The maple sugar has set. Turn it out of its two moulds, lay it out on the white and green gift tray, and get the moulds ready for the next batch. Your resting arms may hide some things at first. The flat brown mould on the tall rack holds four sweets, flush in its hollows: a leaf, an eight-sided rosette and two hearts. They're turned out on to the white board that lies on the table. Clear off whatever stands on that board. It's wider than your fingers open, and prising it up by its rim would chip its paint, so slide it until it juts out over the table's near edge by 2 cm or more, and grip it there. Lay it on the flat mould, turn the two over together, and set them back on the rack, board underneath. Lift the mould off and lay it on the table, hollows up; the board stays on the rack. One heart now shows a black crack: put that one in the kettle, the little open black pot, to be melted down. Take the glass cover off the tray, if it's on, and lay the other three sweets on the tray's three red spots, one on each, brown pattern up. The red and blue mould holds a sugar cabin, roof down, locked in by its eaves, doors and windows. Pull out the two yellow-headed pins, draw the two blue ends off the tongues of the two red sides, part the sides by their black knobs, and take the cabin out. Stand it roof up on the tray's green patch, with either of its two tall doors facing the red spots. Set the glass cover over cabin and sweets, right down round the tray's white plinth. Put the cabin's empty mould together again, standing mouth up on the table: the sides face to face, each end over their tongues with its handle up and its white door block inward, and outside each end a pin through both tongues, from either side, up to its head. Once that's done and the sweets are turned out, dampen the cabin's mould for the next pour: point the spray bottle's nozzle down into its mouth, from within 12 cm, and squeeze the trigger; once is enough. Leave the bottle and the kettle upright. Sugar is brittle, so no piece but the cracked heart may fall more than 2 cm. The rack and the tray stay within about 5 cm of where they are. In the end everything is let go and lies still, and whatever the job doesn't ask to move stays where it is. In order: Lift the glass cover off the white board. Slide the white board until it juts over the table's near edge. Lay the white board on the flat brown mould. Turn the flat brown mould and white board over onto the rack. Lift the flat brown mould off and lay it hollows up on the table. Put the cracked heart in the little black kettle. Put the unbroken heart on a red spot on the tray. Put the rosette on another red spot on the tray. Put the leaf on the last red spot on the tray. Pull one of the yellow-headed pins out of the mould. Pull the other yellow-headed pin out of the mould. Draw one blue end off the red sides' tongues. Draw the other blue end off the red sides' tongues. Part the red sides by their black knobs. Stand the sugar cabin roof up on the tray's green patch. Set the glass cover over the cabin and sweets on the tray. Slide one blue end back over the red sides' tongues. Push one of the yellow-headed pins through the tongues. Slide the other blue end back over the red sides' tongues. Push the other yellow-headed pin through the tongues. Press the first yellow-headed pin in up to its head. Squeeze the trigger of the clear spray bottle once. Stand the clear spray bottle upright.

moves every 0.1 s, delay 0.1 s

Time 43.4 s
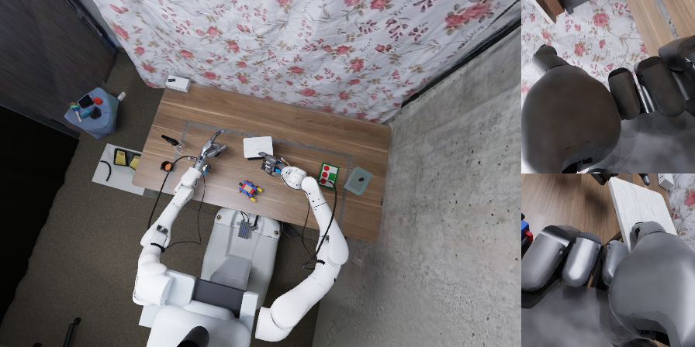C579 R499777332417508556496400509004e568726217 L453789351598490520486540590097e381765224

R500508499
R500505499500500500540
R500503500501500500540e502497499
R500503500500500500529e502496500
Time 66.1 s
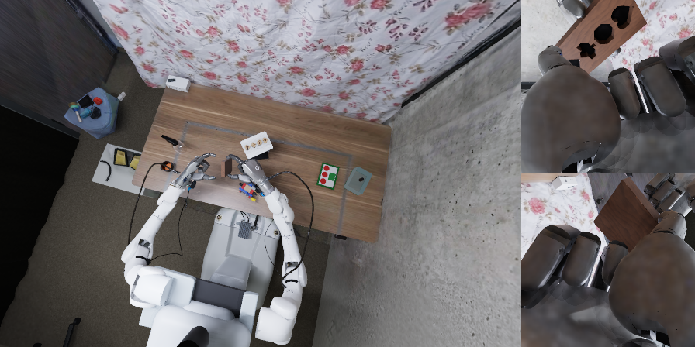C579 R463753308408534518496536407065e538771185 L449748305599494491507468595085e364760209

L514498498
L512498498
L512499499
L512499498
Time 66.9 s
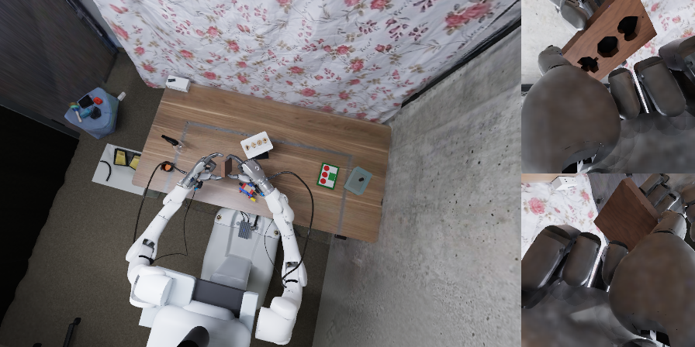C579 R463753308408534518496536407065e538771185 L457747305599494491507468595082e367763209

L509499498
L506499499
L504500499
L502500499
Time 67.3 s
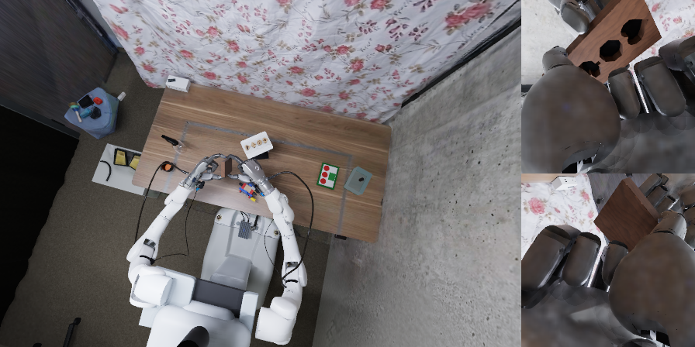C579 R463753308408534518496536407065e538771185 L459747305599494491507468595074e368763209

L502500499500500500460
L501500499500500500460
L501501500500500499460
L501501500500500499460
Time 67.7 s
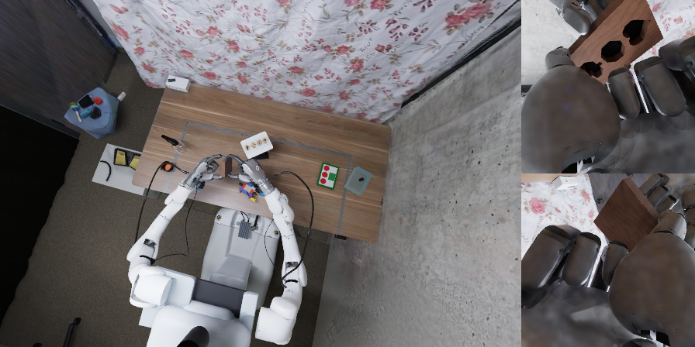C579 R463753308408534518495536407065e538771185 L460747305599494491507468594066e368763209

L501500500500500500460
hold
hold
hold
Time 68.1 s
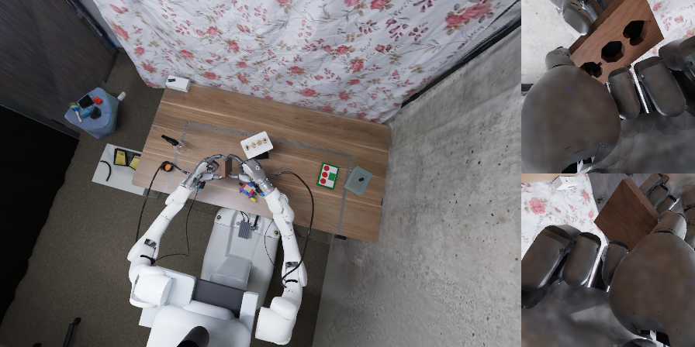C579 R463753308408534518495536407065e538771185 L460747305599493491507468594066e369764209

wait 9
R499500499500500500524
R499500499500500500524
R499500499500500500518
R502501503
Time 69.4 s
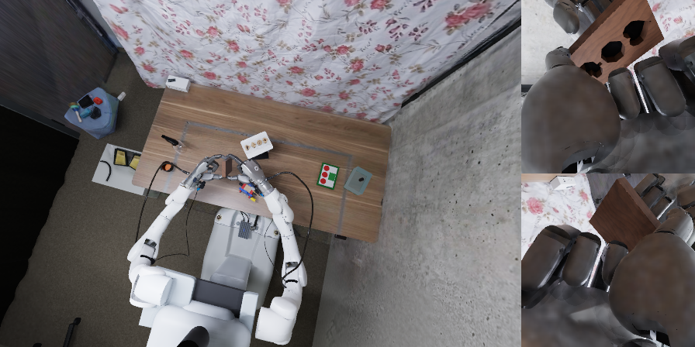C579 R462753307408534517496536407081e538771185 L460747305599494491507468595066e369763209

R503501503
R503501503
R502500502
R504499501 L497509503501500506490
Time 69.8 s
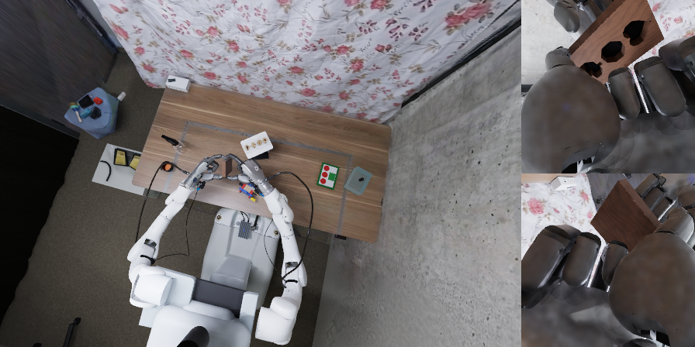C579 R463753307408534517496536407082e538771185 L460747305599494491507468594066e368763210

R506499501 L495518507502501512490
R508499500 L493523512503502517490
R509500499 L492522514504502519490
R511499499 L492522515504501519490
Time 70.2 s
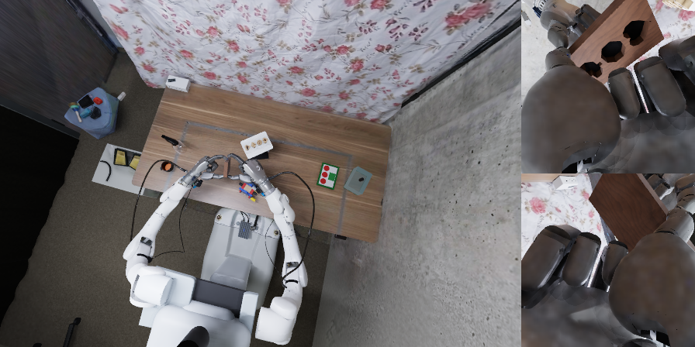C579 R465753308408534518495536407082e539771185 L459755307599511488515468593066e365760212

R512500499 L492522515504501518490
R513500499 L492523515504502519490
R514500499 L492522515504502519490
R514500499 L492521515505502518490
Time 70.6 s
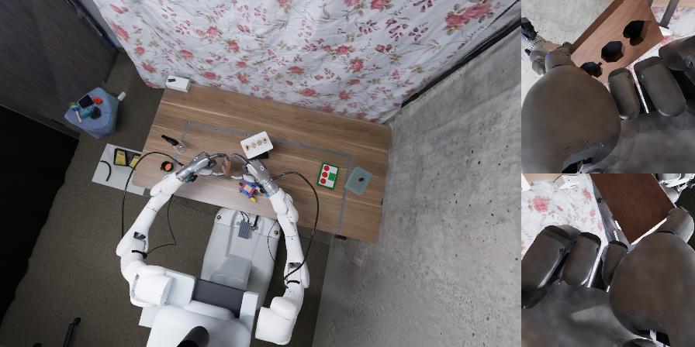C579 R469752307408534518495536407082e541770184 L456766312592538487526469591066e361754218

R515500498 L493521514504502518490
R515500497 L493522515504502519490
R515501497499501499500 L493520515504502518490
R514501496 L493520515504502518490
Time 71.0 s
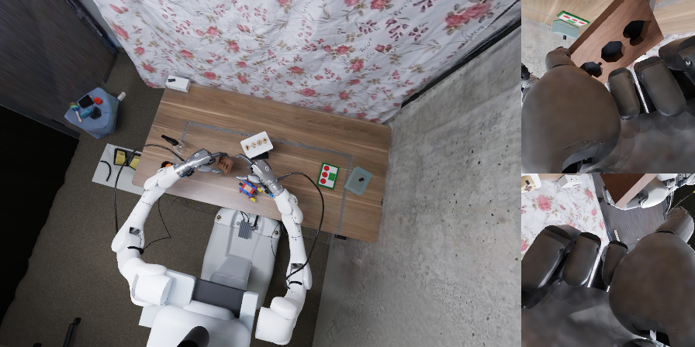C579 R475752307408534518495536407082e543769183 L453776316578561486537473589066e359749223

R513500495499501499500 L494520515505502518490
R513500495499502498500 L494520515505502518490
R513500494 L495519514504502518490
R513500493499502499500 L495519514504502518490
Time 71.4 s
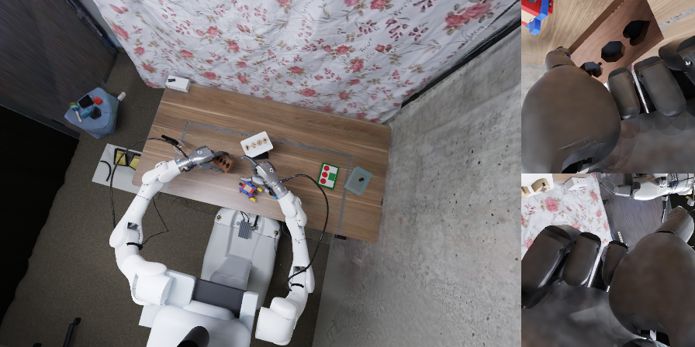C579 R480752305409536519494535406082e546769180 L450787321559580487547479586066e359746229

R513500493499502498500 L495518515505502518490
R513500492499502498500 L496518515505503517490
R513499492499502498500e501501487 L496518514504503517490
R513500492499503499500e500501487 L497519515504502517490
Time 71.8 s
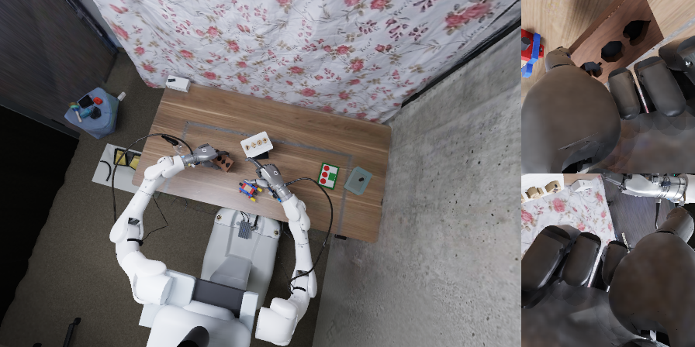C579 R485752302410539521492534406082e548768176 L447797325535593490554488583066e360743234

R513499493499503499500 L498519515504502517490
R513501493499502498500 L500521514504502517490
R513500493499502498500 L500523514504503517490
R511500493498502499500 L501527510503502512490
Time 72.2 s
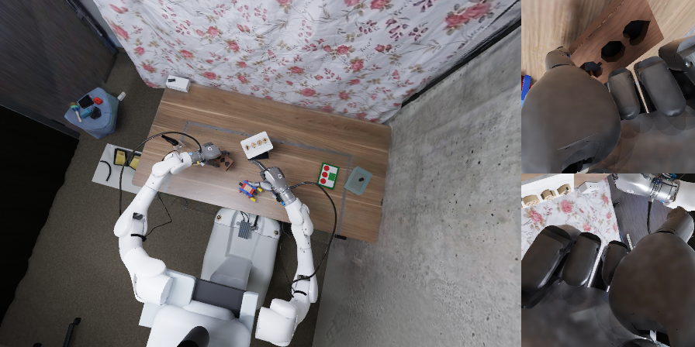C579 R490752300412541524490533406082e549768171 L444808330509599494558500581066e364743239

R510500493499502499500 L503530508502501507490
R508500495 L502529505501501505490
R509501495499502499500 L503528502
R510500494499502498500 L504527502
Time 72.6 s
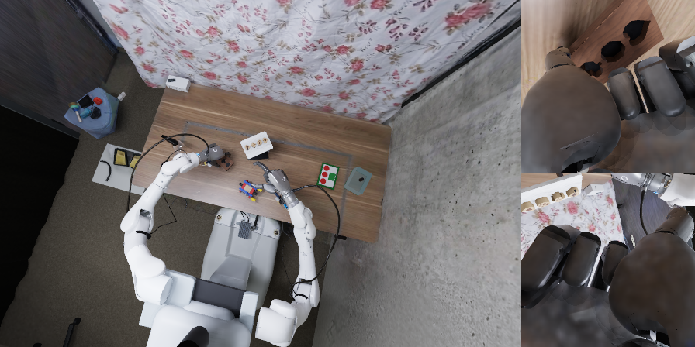C579 R493752298413542526488531406082e550768167 L443820332497600497560504580066e369745242

R510500493 L503517501500500500521
R510500494499502499500 L503506500500500500521
R506500496 L501495499500500500517
R502500498 L500485500
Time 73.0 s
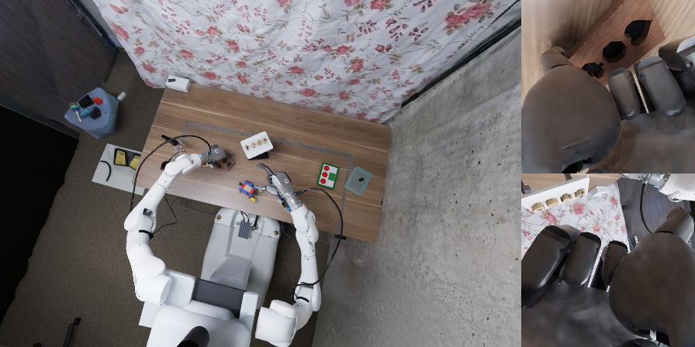C579 R497752296414544527486530406082e551767164 L444825333497600497560504580079e371746243

L499484501
L498487502
L499490500
L499490501
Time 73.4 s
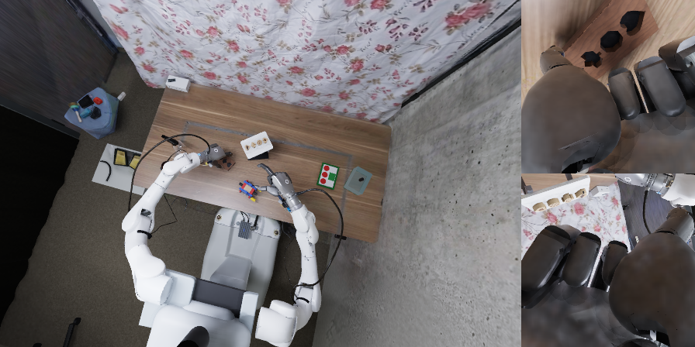C579 R497752296415544528485530406082e551767164 L445819332498600497560504580080e370745243

L499491502
L498492502
L499492502
L499491502
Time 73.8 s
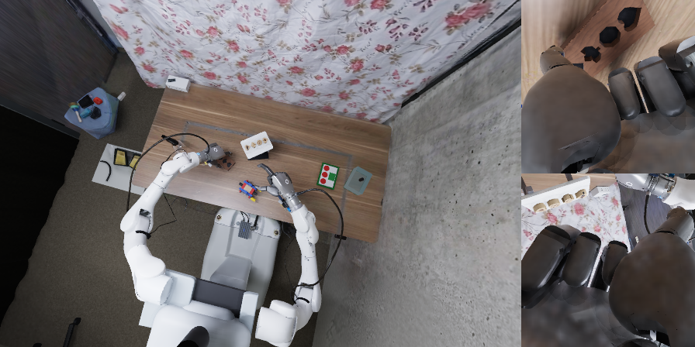C579 R497752295415544527485530406082e551767163 L444816332498600497560504580080e369744243

L499492502
L499495502
L499498502
L499499502
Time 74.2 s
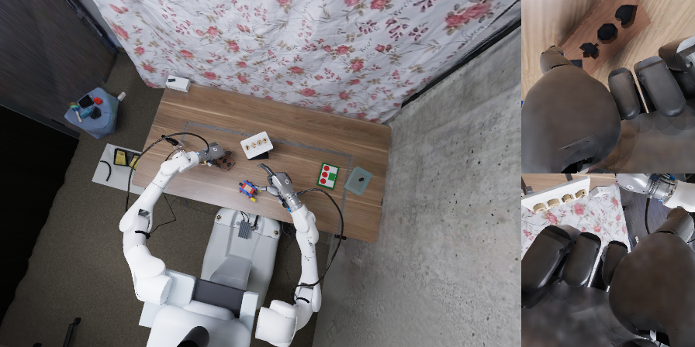C579 R497752295415544527485530406082e551767163 L444814332498600497560504580080e368743243

L499499502
L499499502
L499499502
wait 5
L505484501500498499496
L509468502499497498500
L515453503499496497491
L516447504499495497493
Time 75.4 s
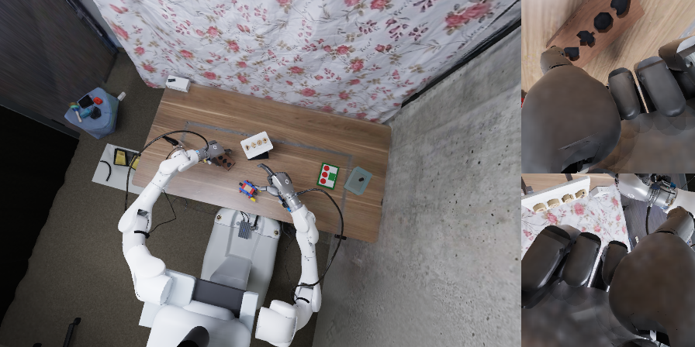C579 R497752295415544527485530406082e551767163 L446806333499600495557504582077e368742243

L519441504500495495491
L518441504500496495494
L518442504499495496492
L519441505499495496495
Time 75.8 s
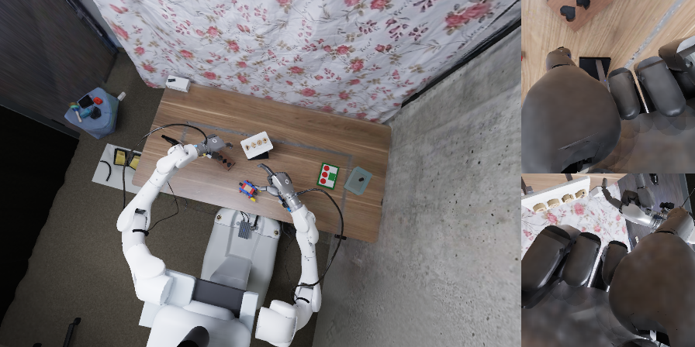C579 R497752295415544527485530406082e551767163 L452785334505600493550504586063e368739245

L524440504500495495494
L525441505500494494500
L530446504499493493486
L534452505498492492488
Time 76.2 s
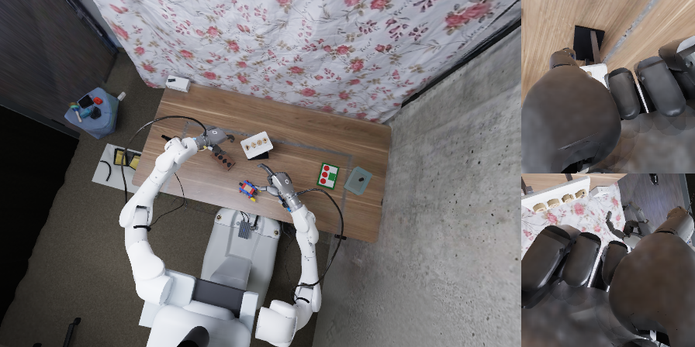C579 R497752295415544527485530406082e551767163 L459764336512599491542503591050e372737251

L536470504498491492500
L536487503498491492500
L535506500497492493500e517508504
L532514500497494493500e515509501
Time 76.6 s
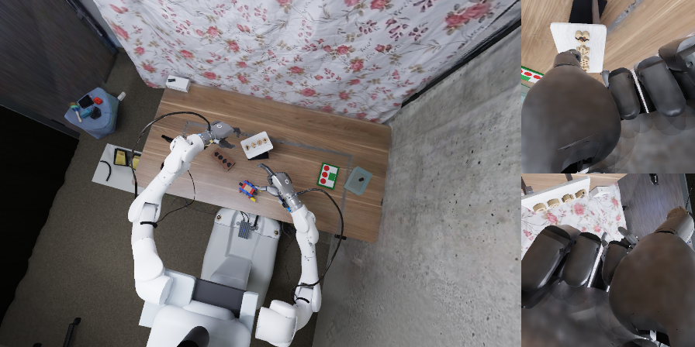C579 R497752295415544527485530406082e551767163 L471754339524597491528502596040e380737255

L526516499497495495500
L517513498498497497500
L512514497498499498500
L507515498
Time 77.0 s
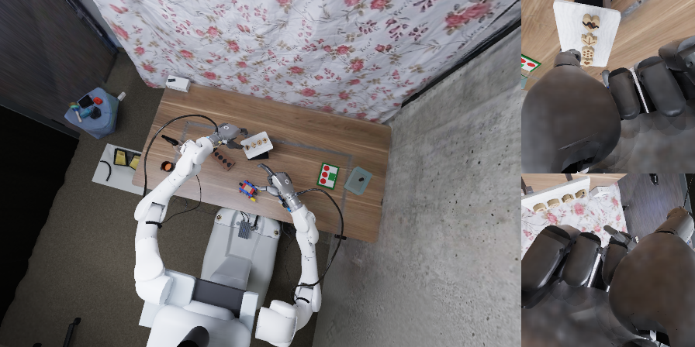C579 R497752295415544527485530406082e551767163 L479758340530595491522503598040e384740255

L506515498499499499500
L505513497
L505512497
L505511498499500499500
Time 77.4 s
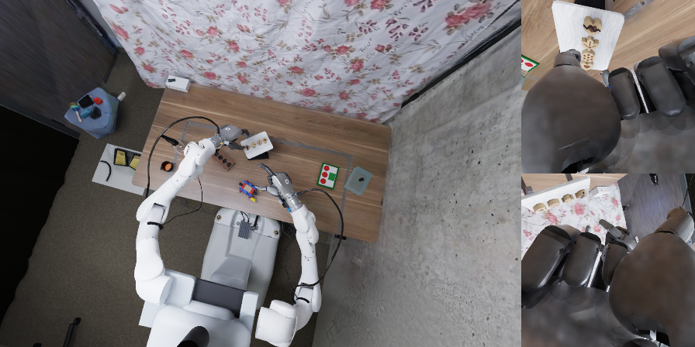C579 R497752295415544527485530406082e551767163 L480762340531594490520503598040e385742254

L505510498
L505510497499499500500
L504508497
L504505496
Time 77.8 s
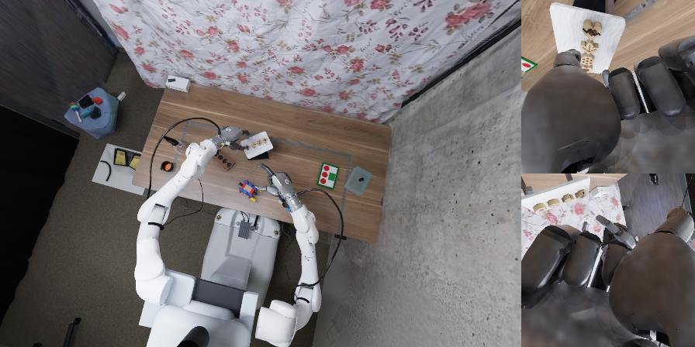C579 R497752295415544527485530406082e551767163 L481765340532594490519504598040e386743253

L503502497
L503502498
L503502498
L503502498
L502502498
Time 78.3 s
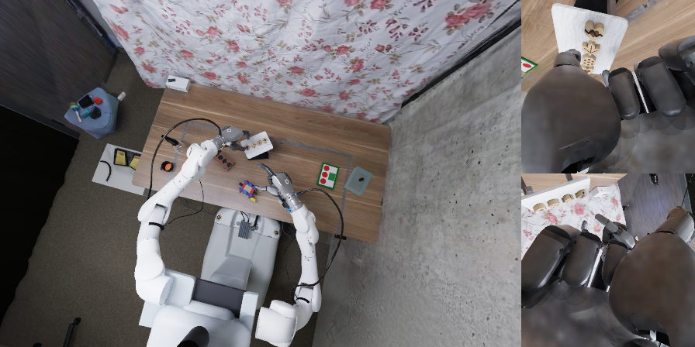C579 R497752295415544527485530406082e551767163 L481766340532594490519504598040e386744253

hold
hold
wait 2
L500510500
L500521500
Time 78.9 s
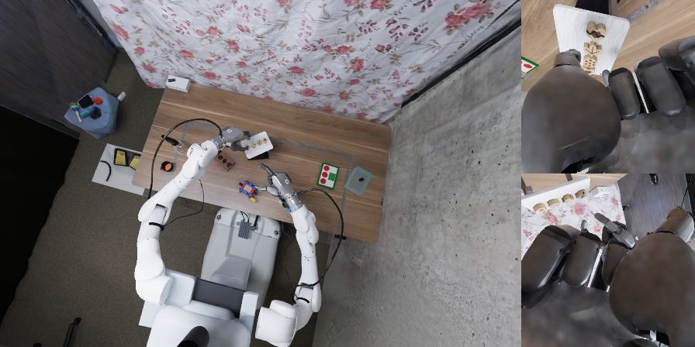C579 R497752295415544527485530406082e551767163 L482766340532594490519504598040e386744253

L499531498499499500500
L499533497
L500529497499499500492
L500525498499499500492
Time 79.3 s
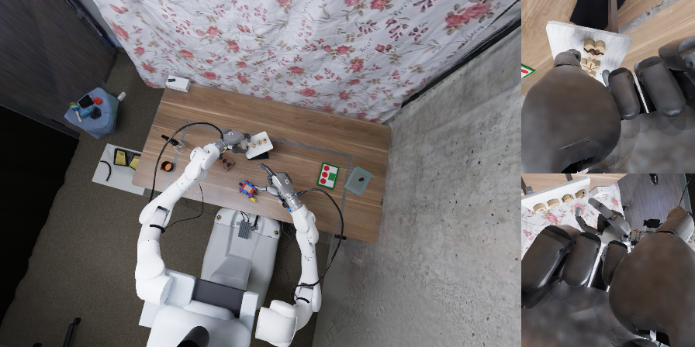C579 R497752295415544527485530406082e551767163 L482776340533594491518503598038e386747250

L500515499
L499508499
L499502500500500500469
L499502500500500500469
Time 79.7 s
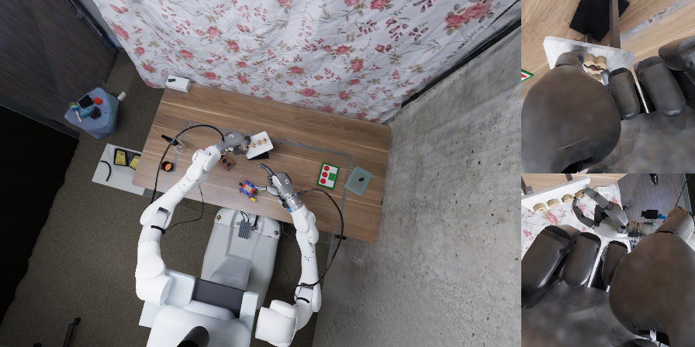C579 R497752295415544527485530406082e551767163 L482781340533594491517504598028e386749248

L499501500500500500480
L499501500500500501480
L499501500500499501480
L499493499
L499484499
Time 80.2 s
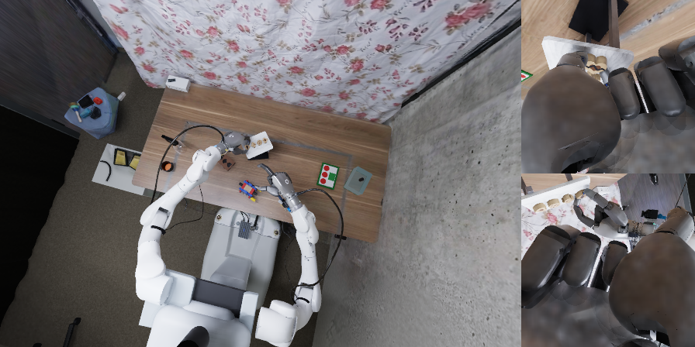C579 R497752295415544527485530406082e551767163 L482781339532594491517504598024e386749249

L500473501
L500466504
L500475505
L500487504
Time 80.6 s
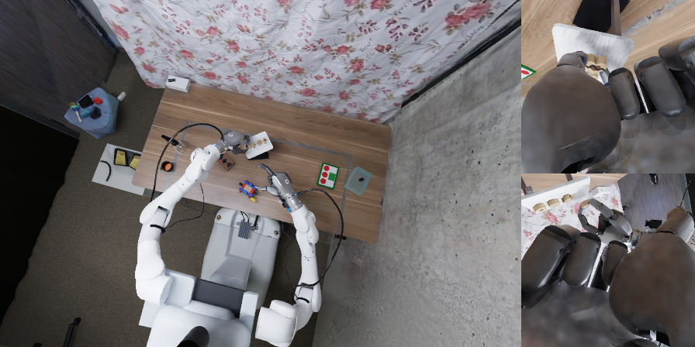C579 R497752295415544527485530406082e551767163 L482774339532594490517505598024e386747250

L499495502
L499496502
L499496502
L499496502
L499497502
L500498501
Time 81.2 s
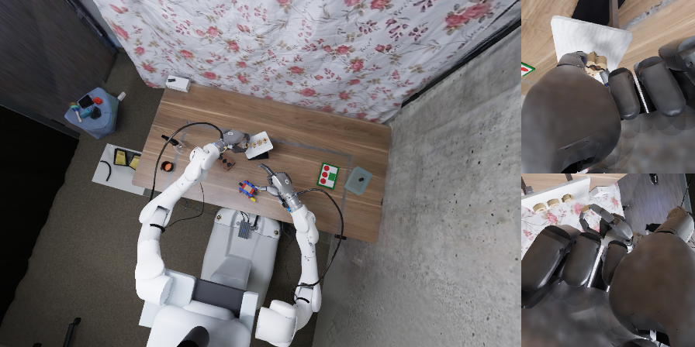C579 R497752295415544527485530406082e551767164 L482772339532594491517504598024e386747251

hold
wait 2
R501501506500499496500 L486503498500497500490
R502501513499498492500 L471507496500494500490
R501499512500498494500 L474509497499495500490
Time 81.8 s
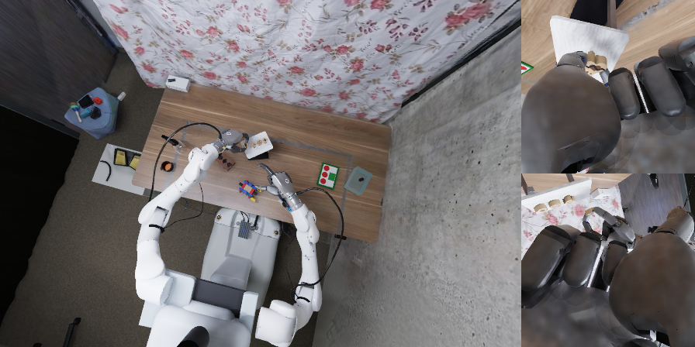C579 R498753297416547526487530405082e552766165 L479771339533594492514503599024e384747250

R501499511500498495495 L474512495499495500490
R500502512499498493495 L469511494500494500490
R502500515500498492500 L462513493499493500490
R501499510500498495500 L475512494499495501490
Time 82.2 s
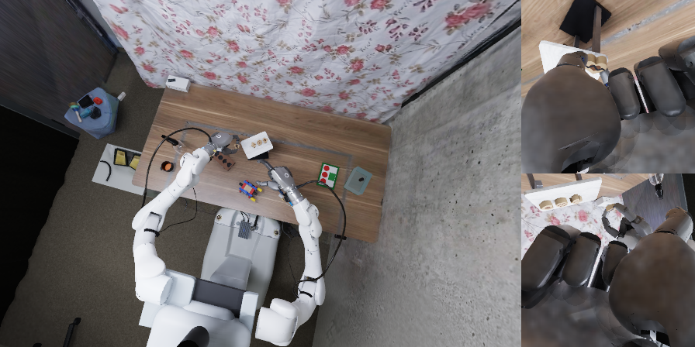C579 R498753301420555524493530405080e556764172 L468774338534594495506503600024e377749244

R501500510500498495500 L475511495499495501490
R500502512500498493500 L470511494500494500490
R501501515500498492500 L462512494500493500490
R500500510500498495500 L475512494499495501490
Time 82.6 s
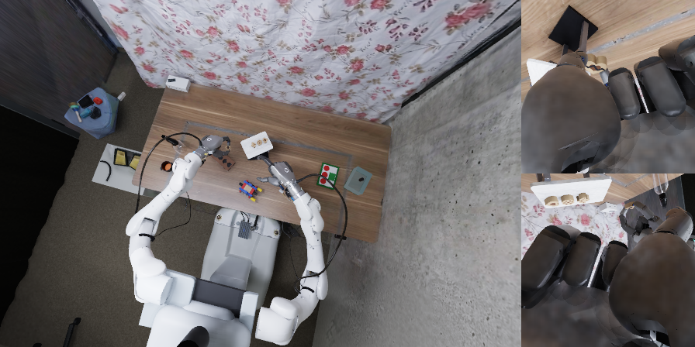C579 R499753306424562522498530405080e558762178 L456776337534594498498503600024e371750238

R501500510500498495493 L475512494499495501490
R501501512499498493493 L470511493499494500490
R501500514499498492500 L461513493499493500490
R500499510500499495500 L475511494499495500490
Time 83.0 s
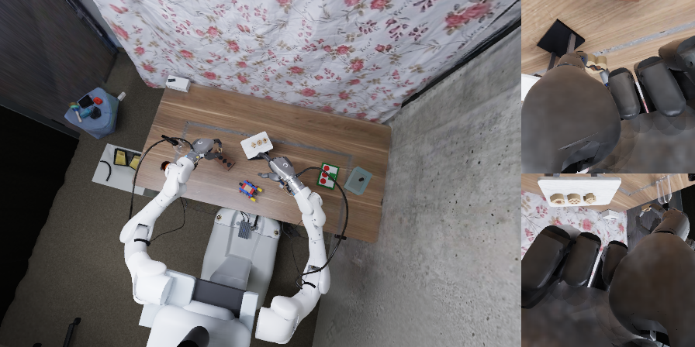C579 R500754310430568519503529404072e560759185 L445779335534594500490503599024e365750231

R501500510500498495500 L475512494499495501490
R501502512499498493500 L470511493500494501490
R502500515500498492500 L462512494500492501490
R500500510500498495500 L475511494499495500490
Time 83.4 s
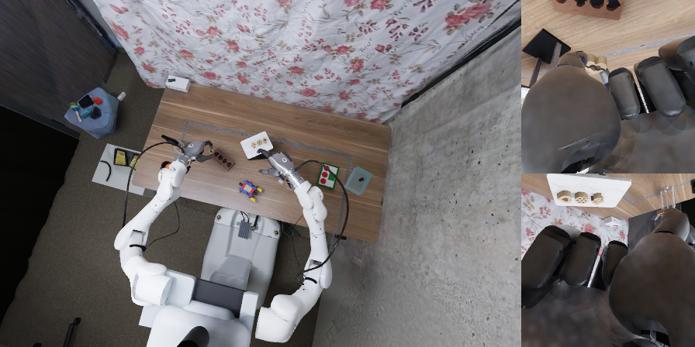C579 R500754314435574517507528404072e561756191 L434781334534594504482503598024e360750224

R500500510500498495493 L475512493498496500490
R500502512500498493493 L470511493499494500490e487495481
R501500514500498492500 L462512493500492501490
R499499509500498495500 L475511493499495501490
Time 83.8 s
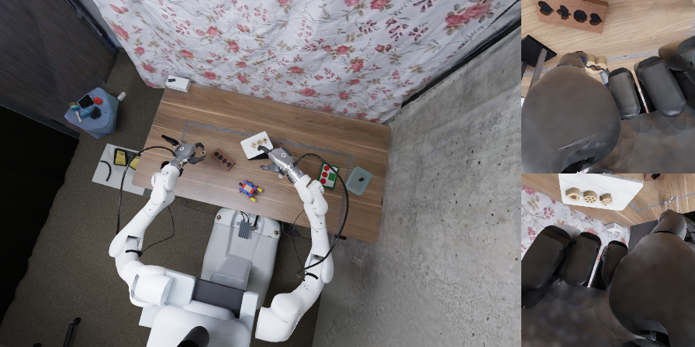C579 R501755319442580515512527404065e562753197 L423784332534594506474503597024e356750218

R499499510500498495500 L475512493499496500490
R500502512499498493500 L470511493499494500490
R500500514499497493500 L462513493499492500490
R499499510500498495500 L476511493499495500490
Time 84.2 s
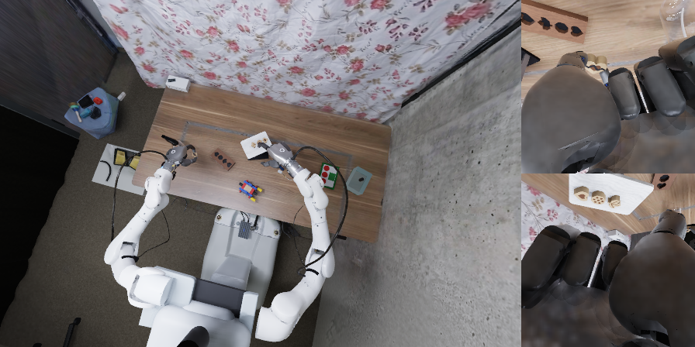C579 R502755323449585513517525405065e562749203 L411787331533594509467503594024e353749211

R500500510500498495493 L476512493499495500490
R500501512500498493493 L470512493499494500490
R500500515500498492500 L464513493499493500490
R499499509500498495500 L476511494499495500490
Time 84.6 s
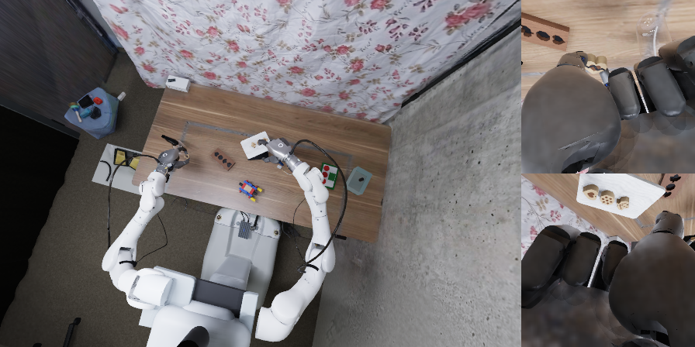C579 R503756328456589512521523405058e561745209 L400790329532594511459503591024e351749205

R499500509500498495500 L476511493499495500490
R501502512499498493500e493490518 L469511493499494500490
R500500515499497492500 L462513493499492500490
R499498510500498496500 L475511494499495500490
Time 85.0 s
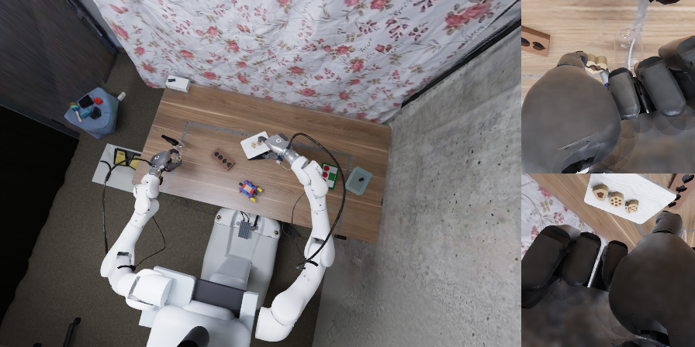C579 R503756332464593510526520405058e560741215 L389792327531594514452503588024e351749200

R500499510500498495484 L476510494499495500490
R500502512500498493484 L470510494500494500490
R499500514500498492494 L463512493500492500490
R499500509499498495500 L475511493499495500490
